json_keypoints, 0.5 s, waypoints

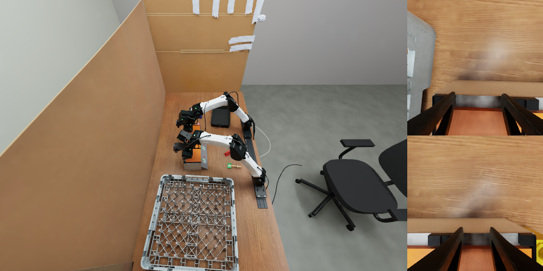R 527 -133 124, 42 1 -91, 3 -100 0, 35. L 517 82 128, 41 2 -91, 4 -100 0, 59. Camera 379 622 1060, 0 -61 -79, -100 0 0
{"right": {"points": [476.8, -135.0, 233.1, 526.3, -106.0, 124.2, 528.2, -160.6, 124.3]}, "left": {"points": [468.1, 79.5, 237.3, 518.7, 42.3, 127.6, 515.5, 121.1, 127.8]}}

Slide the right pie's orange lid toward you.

{"right": {"points": [469.5, -134.5, 223.0, 514.4, -106.2, 112.1, 516.7, -160.3, 112.4]}, "left": {"points": [466.7, 78.9, 226.2, 516.2, 40.4, 116.3, 512.8, 120.6, 115.9]}}
